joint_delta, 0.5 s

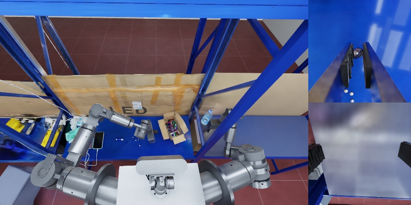R joints 121 -60 -71 -102 11 141 -7, 408 -523 75, -2 1 -100, 2 -100 -1, 96. L joints -2 89 31 -91 -86 57 -28, 378 8 71, 7 -18 -98, -99 -16 -4, 12. Camera -128 36 1299, 57 -4 -82, -4 -100 1

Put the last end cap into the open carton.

L693589287749767482474498
